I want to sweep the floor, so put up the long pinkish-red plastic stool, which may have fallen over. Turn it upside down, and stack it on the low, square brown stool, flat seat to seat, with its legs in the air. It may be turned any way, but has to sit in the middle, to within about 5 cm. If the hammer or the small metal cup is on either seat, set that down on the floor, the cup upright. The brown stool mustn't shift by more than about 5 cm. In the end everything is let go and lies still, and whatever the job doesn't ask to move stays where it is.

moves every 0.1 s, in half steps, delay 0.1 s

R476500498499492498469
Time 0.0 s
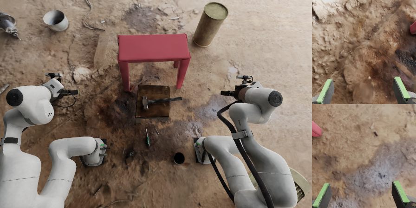C571 R633699343498588547600502500091e620654194 L369699340502588547600497501091e385655192

R455502497496484495469
R411502492494468492472
R377502488490454487482
R353502486487446487492
R345500485487442487500
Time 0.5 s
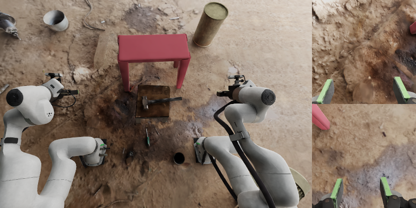C571 R618700342495590543598497518060e626653195 L369699340502588547600497501091e385655192

R346498486486440485500
R348496488485440487500
R347496491483440485500
R346496492483440485500
R346498492483440485500
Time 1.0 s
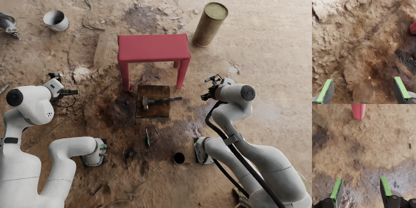C571 R592701339489593536587491549060e635648201 L369699340502588547600497501091e385655192

R344500493482440483500
R344500493482440483500
R344500493482440483500
R342500494482440483500
R342500494482440483500
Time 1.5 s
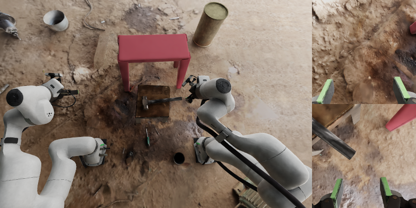C571 R564702337488596525561488578060e635637218 L369699340502588547600497501091e385655192

R341500496481440485500
R341502496481440485500
R339502497481440485500
R339504497482442483500
R339506497482442483500
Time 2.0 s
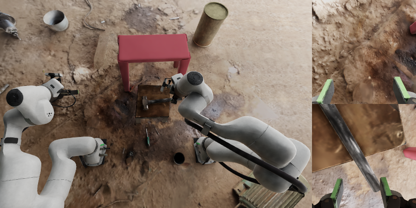C571 R536704334491599513528490596060e625628239 L369699340502588547600497501091e385655192

R340506498482442483500
R353508502485446484500
R366510506488450484500
R394512510492464489500
R419514509494474492500
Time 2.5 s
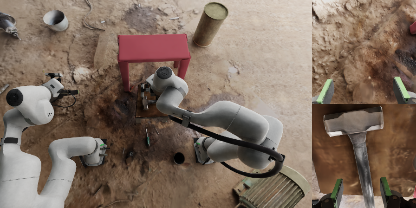C571 R509707332497600502494498600060e609627259 L369699340502588547600497501091e385655192

R452506509498484494500
R476496508499490496500
R492488506499494496500
R500484503
R501486502
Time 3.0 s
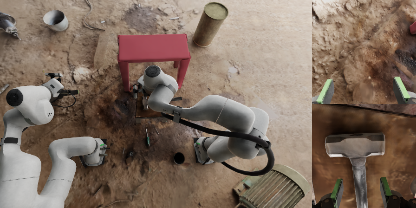C571 R501710333499600499487501599060e602629267 L369699340502588547600497501091e385655192

R502488503
R501492502
R500496500
hold
hold
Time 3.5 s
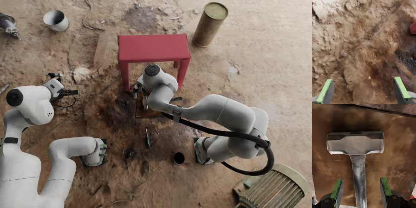C571 R501708333500600500486500599060e601629268 L369699340502588547600497501091e385655192

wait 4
R504524492
R507548482
R505570484
R500576487
R498572494
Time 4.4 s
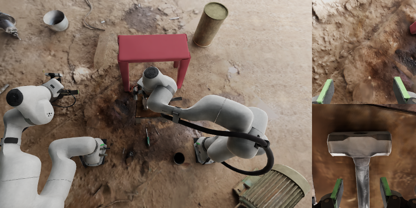C571 R502715331502600498484502599060e601630268 L369699340502588547600497501091e385655192

R499552498504500505500
R494540499505502504500
R490532500506502505500
R487530500505502506500
R487528500504502505500
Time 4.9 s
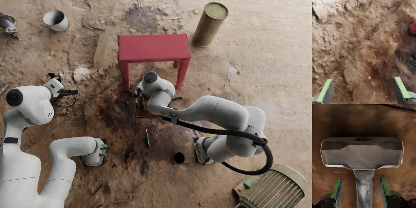C571 R501722330502600498483502599060e600630269 L369699340502588547600497501091e385655192

R490526500504504505500
R486522501504504505500
R483518501504504505500
R480516500505504504500
R483512501505506504460
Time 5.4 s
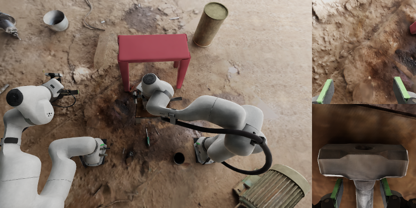C571 R500725330502600498482503598060e599631270 L369699340502588547600497501091e385655192

R486508501504506505460
R487506503504506505460
R489504506504506505460
R490504503504506505462
R491506494501506504472
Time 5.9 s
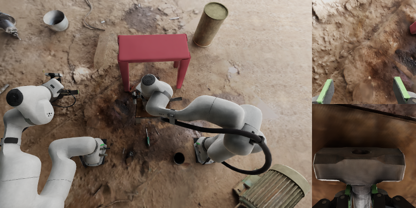C571 R499726331502600499482501598028e598631271 L369699340502588547600497501091e385655192

R491506494501506504472
R491506494501506504472
R491506494501506504490
R491506494501506504490
R491506494501506504490
R491506494501506504490
R491506494501506504490
R491506494501506504490
R491506494501506504490
R491506494501506504490
R492506496501504504490
R492506496501504504490
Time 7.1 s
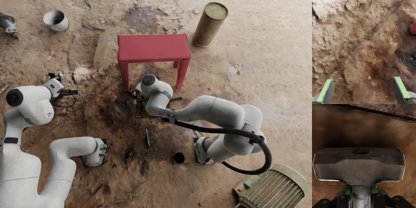C571 R499726331502600499483501599028e598631271 L369699340502588547600497501091e385655192

R492506496501504504490
R492506496501504504490
R495482496501504504490
R498460497
R521422501
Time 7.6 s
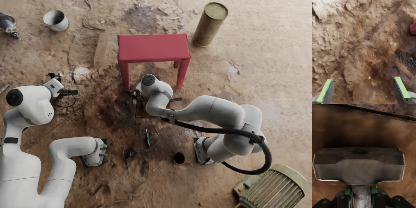C571 R499726331502600499484501599028e598631270 L369699340502588547600497501091e385655192

R546384508
R589366518
R625354528
R655374535502498506490
R673400532502496506490
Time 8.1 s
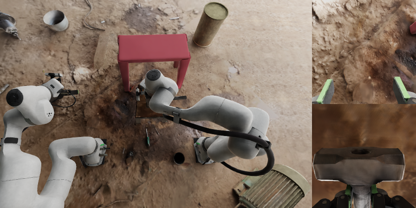C571 R510715334502600499487502599028e605629265 L369699340502588547600497501091e385655192

R679432527502496506490
R679454520502496506490
R675470518502496506490
R667478518503496508490
R661490523504496509490
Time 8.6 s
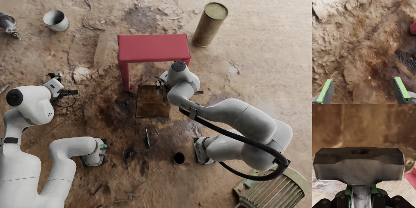C571 R542713341504600497487504599028e616626254 L369699340502588547600497501091e385655192

R653500529507496510490
R642518538507496510490
R634532541509494508490
R618550546510494507490
R606564550510494507490
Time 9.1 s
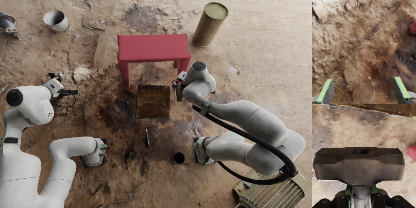C571 R568725347502600495488505599028e622626250 L369699340502588547600497501091e385655192

R586580550509494506490
R570590552509494506490
R554602554508494504490
R545608556508494504490
R538612554508494501490
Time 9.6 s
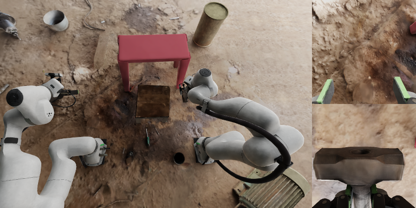C571 R581750353501600496488504599028e620627259 L369699340502588547600497501091e385655192

R536614553508494501490
R530606550507494502490
R527600545507494502490
R520580543508496504490
R513564537506496505490
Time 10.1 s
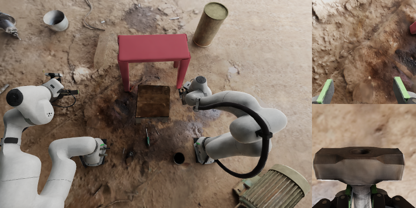C571 R586776357502600497487503599028e612630277 L369699340502588547600497501091e385655192

R508542534506496505490
R505524534506496505490
R504510535506498505490
R502502536506498505490
R502498536508498507490
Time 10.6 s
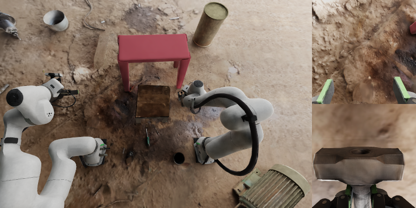C571 R587789357502600496487504599028e607635289 L369699340502588547600497501091e385655192

R501498534508496507490
R501496532506496505490
R500494530506496505490
R500488530506496505490
R500488530506496505490
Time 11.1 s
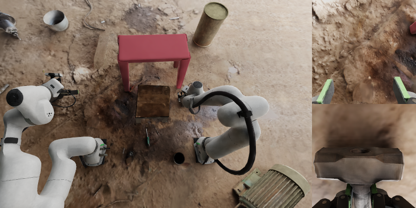C571 R587792357502600497487504599028e606636292 L369699340502588547600497501091e385655192

R500488530506496505490
R500488530508498504490
R500488530508498504490
R500488530508498504490
R500488530508498504490
R500488530508498504490
R499494516504498502523
R500500500500500500523
R500500500500500500532
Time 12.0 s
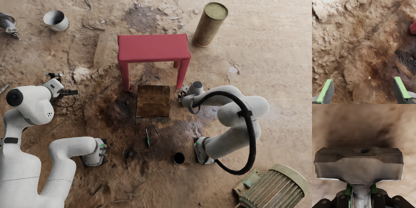C571 R587792357502600497487503599035e606636292 L369699340502588547600497501091e385655192

R502500499500500500525
R502500499500500500516
R503500500500500500507
hold
hold
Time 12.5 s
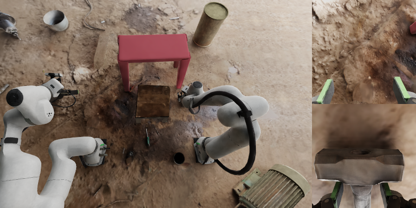C571 R587793357502600497487504599060e606636291 L369699341502588547600498500091e384654192

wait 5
R502476503 L515504516505510496500
R502456503 L533506533510522490500
R503414510498502511500 L555510556515536483500
R505378516494502522500 L575516571520548477500
R507356525493502538531 L585518581521554474500
R506346531492502549531 L590520585522556473500
R503350538492502556528 L590518585522556473500
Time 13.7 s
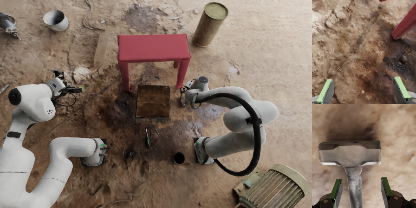C571 R588776363488599496490503599072e612632283 L380701352525581553596488473091e369650199

R500358543492500559519 L587516585523556475500
R498366554492500559510 L587514585523556475500
R497372562493500560500 L584508587523554475500
R496378571493500560500 L582506588522554476500
R495382576493500560500 L581506589523554477500
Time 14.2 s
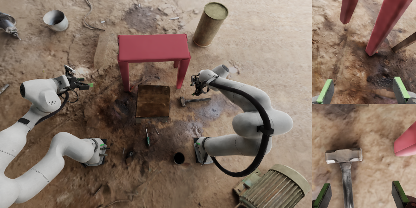C571 R589751373453588493494504600091e618629278 L396705365556567549577480440091e346646218

R496388584493500560500 L581506589525554476500
R496394591493498560500 L582504591525554476500
R496398596494498562500 L582504588526552475500
R494398600494498562500 L584504587525552473500
R488400603494498562500 L586504583525554473500
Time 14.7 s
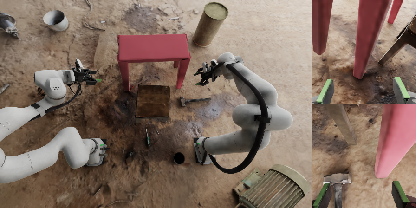C571 R589732386427567493497507600091e622632285 L409709378576553537553481417091e328649244

R482398602496498561500 L588500576524556472500
R468410593497498555500 L589496570524554469500
R455422582497498552500 L589498568523554467500
R446448558499496538500 L578498553517540472500
R442468536498494527500 L567502542511528479500
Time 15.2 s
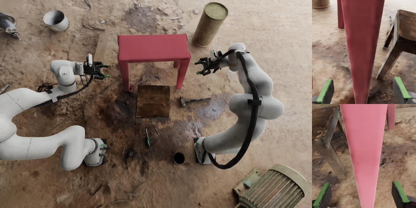C571 R584716404407537495498508600091e624640299 L427712391592538514519489402091e321659274

R456480518499494516500 L539498525506516485500
R473480508498496511500 L517494515506510491500
R488478504499496508500 L500490510505506494500
R494478502500498507500 L496490508504506495500
R496478501500496507500 L496492505502506496500
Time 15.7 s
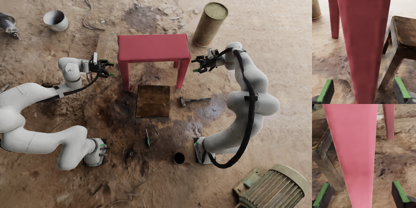C571 R579716406406533494497509600091e624642303 L433713393594533510514491401091e320665283

R494480499500496507500 L496494505502506496500
R497484500499498506500 L498496507
R498492501 L502498506
L505498504
L506498501
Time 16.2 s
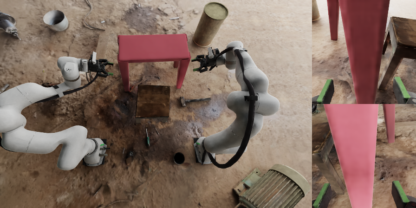C571 R579713406405531493495509600091e624642304 L432712394595532508511491401091e320666284

hold
hold
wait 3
R478506494 L523508500
R453512488503500500500 L547514502502500503500
R435518487 L569522505
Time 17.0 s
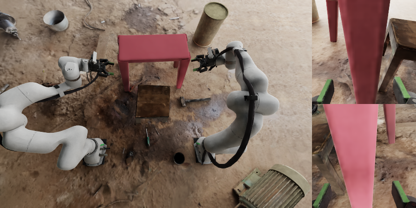C571 R578713406405530492495509599091e624643304 L434712394595531507510491401091e320668286

R429526486 L577526509
R436528489505504496500 L570526509504496502500
R456524491506504495500 L546520508
R467520493506504495500 L533516507
R474518492506506495500 L526512508502494499500
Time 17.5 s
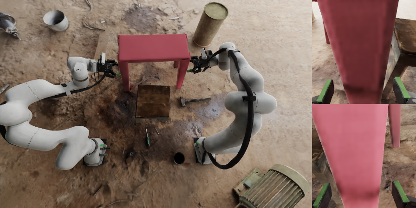C571 R566715404405528490493510599091e622643304 L446715394594532506508493401091e324668293

R475518494506506495500 L523512507500494497500
R475518494506506495500 L525512506
R477516493508504494500 L522510506
R478516491508504494500 L522508506
R480514493508504494500 L520508507
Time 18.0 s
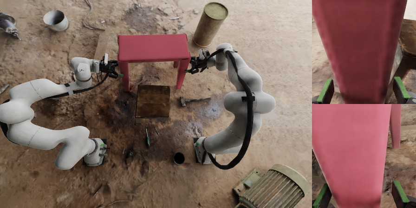C571 R562717404404528491493510599091e621643304 L450716394595532506509492401091e325669295

R480514493506504495500 L520508507
R482514493508504497500 L518508507
R487514493506504495460 L513506507502494499460
R492514493506504495460 L506504508502494499460
R495512494508504494460 L503504508502494499460
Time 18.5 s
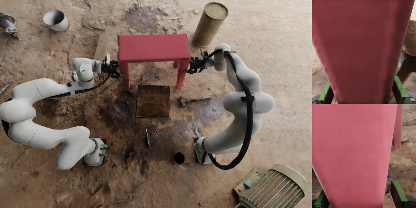C571 R560717404404528490493510599083e620643304 L453717394595532506509493401083e326670297

R496512495508504494460 L500504507502494499460
R498512497508506494460 L502504503502496499460
R498512497508504494460 L504504502502496499460
R498512497508504494460 L504504502502496499460
R496510498506504495460 L504504502500496500460
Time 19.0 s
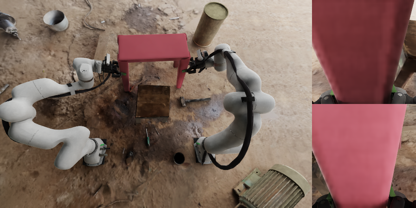C571 R560718403405528491494509599067e620642303 L453717395595532507509493401067e326670297

R496510498505504496490 L502504503
R496508501 L502504503
R496506501 L502504503
R496506501 L502504503
R496506501 L502504503
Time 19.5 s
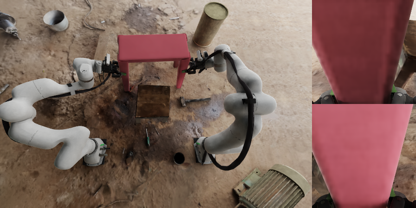C571 R560718403405531494496507600067e619640301 L453717395595532507509494401067e325670297

R496506501 L502504503
R497506500 L502504503
R497506500 L502504503
R497506500 L502504503
R497506500 L502504503
R497506500 L502504503
R497506500 L502504503
R496482501 L504482505
R497460502 L502460506
R497416502498498501490 L502414506497496500490
R497370502496498501490 L502368506494496499490
R496348501480498500490 L502348503477496500490
R495342496463498501490 L502348499462498499490
R498364494452498499490 L502372496450498500490
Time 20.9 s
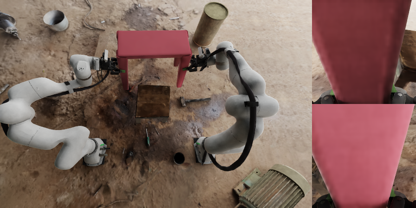C571 R559705403405532493497514599068e619638298 L452703395595530505510487401067e326667295

R501388494446496501490 L505392494443498501490
R501406494443496501490 L508406491440498500490
R504412495440496500490 L508410491440498500490
R505414496440496500490 L510410490440498500490
R508414497439494499490 L513408490440498500490
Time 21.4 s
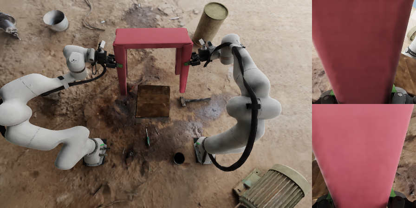C571 R558692400405528484498545589068e620637296 L451691393596528495509454411067e330661293

R509416496439494499490 L516406491440498500490
R511416494439494499490 L517408489440498500490
R511418492440494500490 L516408488442498499490
R510418490440494500490 L515408486442500499490
R510418487440494500490 L515410483440500500490
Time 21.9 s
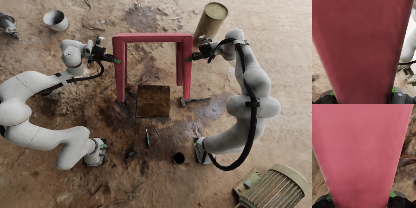C571 R558682397406522475500574568068e620638298 L451681390596523486508426433067e332658293

R509416483439494499490 L513410480440500500490
R510416480439494499490 L515410476440502500490
R510418477439492499490 L515410473442502499490
R511418472439492499490 L514412469443502501490
R510418467440492500490 L515412466443502501490
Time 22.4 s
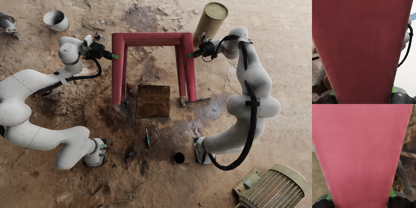C571 R558673394406513470501593538068e621639298 L451672387597514480506407464067e333657293

R511418462440492500490 L514410459442504499490
R509416456439490499490 L513410455442504499490
R508414448437490500490 L511410449442504499490
R508416441437490500490 L510412444442504499490
R508418438437490500490 L511416439442506496490
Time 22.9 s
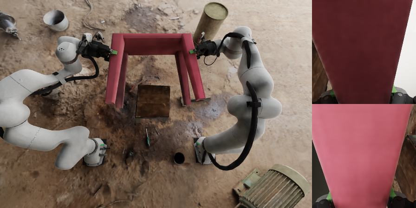C571 R558664390405503467502600503068e622637296 L451662383597505478505400499067e333655290

R509420436437492500490 L511420436442506496490
R511422432437490500490 L513424435441506495490
R511422429437490503490 L512424433441506495490
R510424427437490503490 L512428430441506495490
R510424424437490503490 L512430430441506495490
